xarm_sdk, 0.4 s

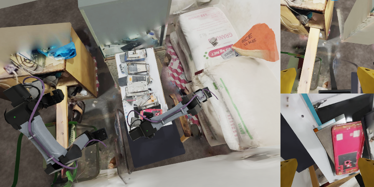R -36 16 77, 12 -5 -99, 86 -49 13, 93. L 273 438 302, 45 -1 -89, -2 -100 0, 93. Camera -12 50 1029, 18 -7 -98, -36 -93 0
right.set_servo_cartesian([-36.0, 16.4, 77.3, 172.7, -0.8, 60.5])
right.set_gripper_position(847)
left.set_servo_cartesian([273.4, 437.8, 301.9, -180.0, -26.8, -1.2])
left.set_gripper_position(850)

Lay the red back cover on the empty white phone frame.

right.set_servo_cartesian([-30.9, -43.6, 88.7, 177.4, -13.0, 60.3])
right.set_gripper_position(850)
left.set_servo_cartesian([273.4, 437.7, 302.1, -180.0, -26.8, -1.2])
